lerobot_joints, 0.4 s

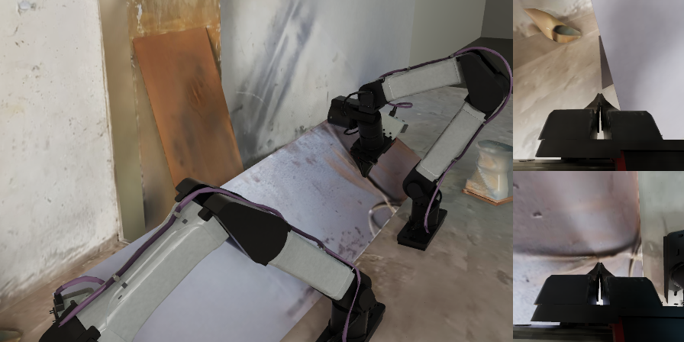R joints -1 63 41 -63 35 105, 178 -299 93, 7 -57 -82, -94 23 -24, 0. L joints 71 138 106 -76 66 110, 268 572 58, 82 -42 -39, -46 -89 0, 0. Camera -260 922 631, 50 -78 -39, -84 -54 -1
{"right_j1.pos": -0.6, "right_j2.pos": 62.8, "right_j3.pos": 40.9, "right_j4.pos": -63.0, "right_j5.pos": 34.7, "right_j6.pos": 105.4, "right_grip.pos": 0, "left_j1.pos": 70.6, "left_j2.pos": 138.0, "left_j3.pos": 105.9, "left_j4.pos": -76.3, "left_j5.pos": 65.7, "left_j6.pos": 110.0, "left_grip.pos": 0}

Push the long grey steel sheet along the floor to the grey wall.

{"right_j1.pos": -0.5, "right_j2.pos": 66.0, "right_j3.pos": 38.4, "right_j4.pos": -65.1, "right_j5.pos": 34.8, "right_j6.pos": 106.7, "right_grip.pos": 0, "left_j1.pos": 69.7, "left_j2.pos": 138.1, "left_j3.pos": 106.2, "left_j4.pos": -77.9, "left_j5.pos": 64.6, "left_j6.pos": 110.9, "left_grip.pos": 0}
